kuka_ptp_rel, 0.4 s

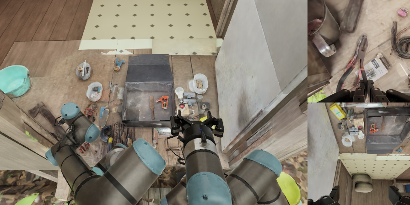R joints 129 -150 112 -102 -128 24, 146 -164 566, 86 -10 -50, 9 100 -5, 87. L joints -41 -64 -148 -50 95 -189, 266 378 90, 2 15 -99, 85 -52 -6, 10. Camera -145 -39 1086, 54 1 -84, 0 -100 -1

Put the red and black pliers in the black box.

L: PTP_REL {A1 -16.94, A2 -2.91, A3 7.99, A4 -6.22, A5 0.13, A6 -7.73}
L: GRIP(0.0)
